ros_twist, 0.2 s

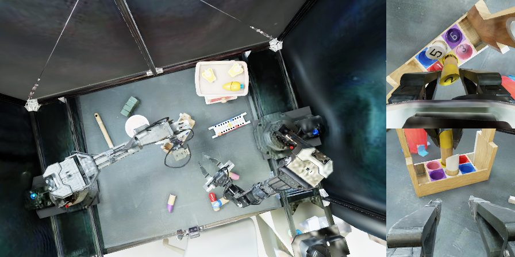R -18 -113 104, 82 47 -31, 50 -87 0, 29. L 129 -21 82, 0 -2 -100, -15 99 -2, 26. Camera 41 -83 1002, 9 -3 -100, -25 -97 0

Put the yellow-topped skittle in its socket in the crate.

right_twist: {linear: {x: 0.000, y: 0.000, z: 0.000}, angular: {x: 0.00, y: 0.00, z: 0.00}}
right_gripper: {position: 0.029}
left_twist: {linear: {x: -0.002, y: 0.001, z: -0.020}, angular: {x: 0.02, y: 0.00, z: 0.00}}
left_gripper: {position: 0.000}
